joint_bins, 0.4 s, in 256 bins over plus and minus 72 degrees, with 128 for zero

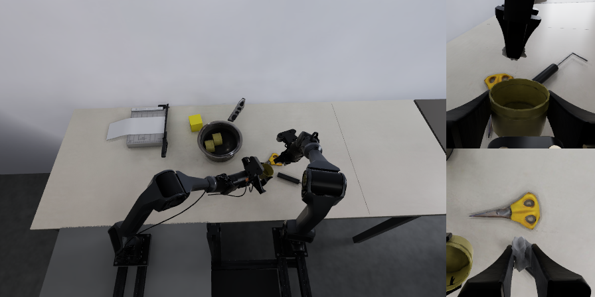R joints -9 94 -53 18 43 -44, 318 -327 102, 22 16 -96, 35 -93 -8, 21. L joints -61 129 -76 -1 -24 11, 271 -234 92, 41 -80 -43, -91 -39 -15, 61. Camera -191 -31 1031, 53 -3 -85, -5 -100 0

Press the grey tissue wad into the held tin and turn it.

120 145 114 115 134 114 0 127 137 121 125 131 121 53
